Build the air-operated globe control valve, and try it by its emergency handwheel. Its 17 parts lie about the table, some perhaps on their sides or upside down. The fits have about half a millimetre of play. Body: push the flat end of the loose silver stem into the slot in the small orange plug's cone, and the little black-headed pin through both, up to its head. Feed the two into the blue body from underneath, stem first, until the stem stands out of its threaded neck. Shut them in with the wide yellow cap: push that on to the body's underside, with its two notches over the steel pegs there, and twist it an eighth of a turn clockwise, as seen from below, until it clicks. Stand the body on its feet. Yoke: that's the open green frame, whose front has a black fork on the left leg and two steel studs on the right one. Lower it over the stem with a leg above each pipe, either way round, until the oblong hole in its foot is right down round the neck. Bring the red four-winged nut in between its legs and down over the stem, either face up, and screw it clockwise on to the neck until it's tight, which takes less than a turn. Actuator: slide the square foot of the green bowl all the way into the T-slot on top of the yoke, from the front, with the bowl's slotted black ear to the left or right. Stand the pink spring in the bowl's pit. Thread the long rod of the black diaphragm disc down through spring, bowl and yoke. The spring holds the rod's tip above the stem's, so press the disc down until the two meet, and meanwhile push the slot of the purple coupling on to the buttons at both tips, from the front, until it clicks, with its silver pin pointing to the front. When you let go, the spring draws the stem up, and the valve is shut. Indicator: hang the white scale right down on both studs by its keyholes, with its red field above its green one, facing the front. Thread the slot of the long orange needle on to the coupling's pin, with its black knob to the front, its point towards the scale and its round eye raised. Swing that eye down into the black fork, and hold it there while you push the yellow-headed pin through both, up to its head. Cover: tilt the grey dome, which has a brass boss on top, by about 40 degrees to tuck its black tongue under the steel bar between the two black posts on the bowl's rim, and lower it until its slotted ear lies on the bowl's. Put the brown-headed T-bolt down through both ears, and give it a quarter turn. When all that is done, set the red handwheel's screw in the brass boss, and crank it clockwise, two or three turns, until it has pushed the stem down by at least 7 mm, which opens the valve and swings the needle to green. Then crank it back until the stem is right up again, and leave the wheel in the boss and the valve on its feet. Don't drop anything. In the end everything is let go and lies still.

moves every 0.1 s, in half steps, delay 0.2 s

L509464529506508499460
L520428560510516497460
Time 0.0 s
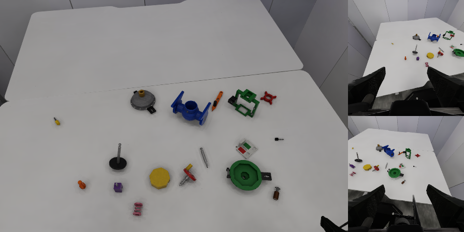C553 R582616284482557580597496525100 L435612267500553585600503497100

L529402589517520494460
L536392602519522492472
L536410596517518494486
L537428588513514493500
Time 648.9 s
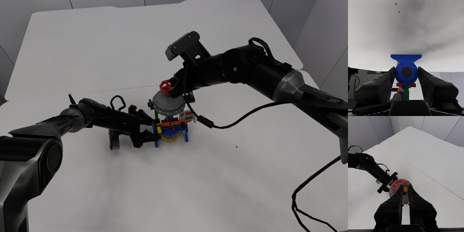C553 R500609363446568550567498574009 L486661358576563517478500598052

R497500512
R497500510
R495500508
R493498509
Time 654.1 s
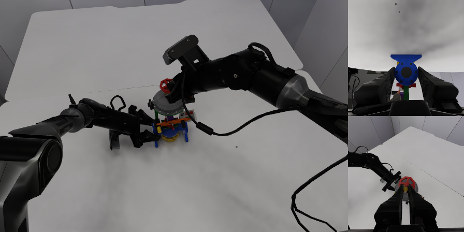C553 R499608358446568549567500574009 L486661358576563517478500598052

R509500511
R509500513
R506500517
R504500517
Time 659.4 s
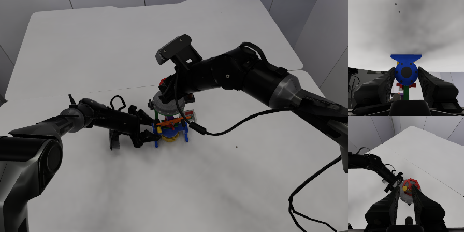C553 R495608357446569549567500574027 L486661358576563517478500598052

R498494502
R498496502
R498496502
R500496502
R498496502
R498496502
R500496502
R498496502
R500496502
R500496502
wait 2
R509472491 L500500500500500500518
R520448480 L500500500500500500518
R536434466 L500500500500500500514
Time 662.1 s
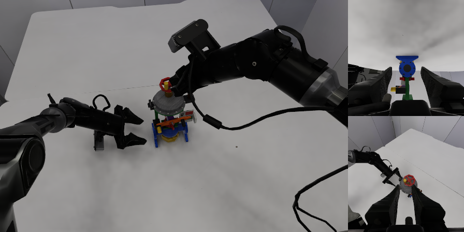C553 R502596351446569549567500574027 L476657355576563515480501598068

L484478500
L488482503
L494486503
L496488504
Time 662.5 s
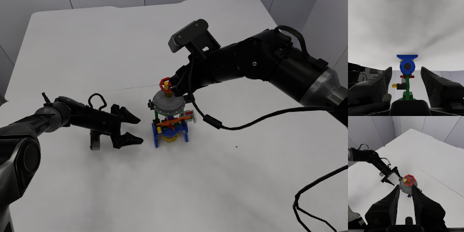C553 R502596351446569549567500574027 L474655354576563515480500598068

L495488506
L497488506
L497490506
L498492504
L498496504
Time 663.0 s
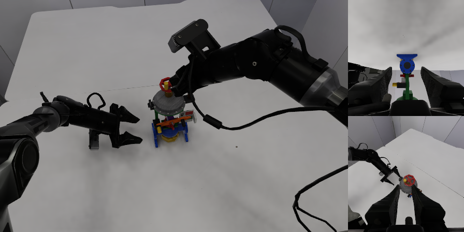C553 R502596351446569549567500574027 L473655355576563516480500598068

hold
hold
hold
hold
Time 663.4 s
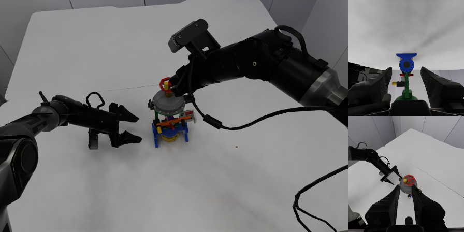C553 R502596351446569549567500574027 L473654355576563516479500598068

hold
hold
hold
hold
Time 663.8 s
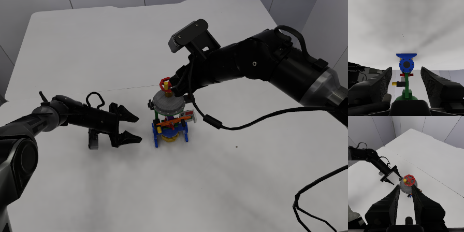C553 R502596351446569549567500574027 L473654355576563516479500598068

hold
hold
hold
hold
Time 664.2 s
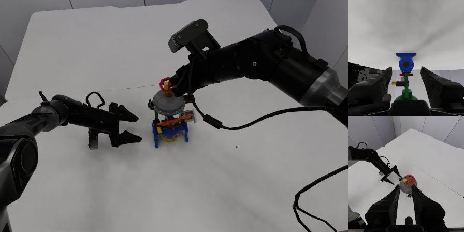C553 R502596351446569549567500574027 L473654355576563517479499598068

hold
hold
hold
hold
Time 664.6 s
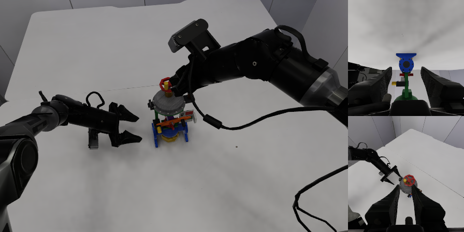C553 R502596351446569549567500574027 L473654355576563517479499598068

done
